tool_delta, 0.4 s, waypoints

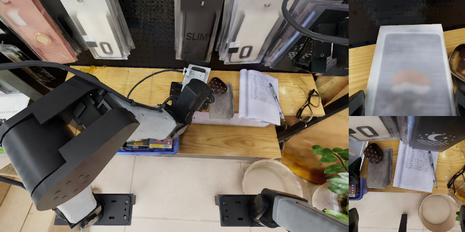R 276 247 218, -2 89 46, 100 1 1, 98. L 63 513 328, 24 51 82, 96 -1 -27, 84. Camera 1000, 0 92 40, 100 0 0

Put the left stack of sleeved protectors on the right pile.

R500500500500500500501 L488498501500497502496
